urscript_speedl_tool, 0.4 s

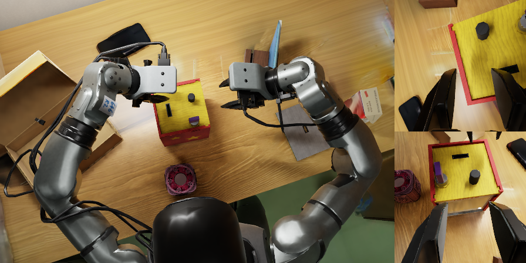R 57 747 220, -78 62 -5, -6 0 100, 36. L -68 767 240, 55 83 14, -2 18 -98, 31. Camera 942, 0 98 19, 100 0 0

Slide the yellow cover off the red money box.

speedl(in_tool([0.000, 0.000, 0.000, 0.00, 0.00, 0.00]), a=5) # right
rq_move(144) # right
speedl(in_tool([-0.030, -0.024, 0.038, 0.01, 0.40, -0.51]), a=5) # left
rq_move(158) # left
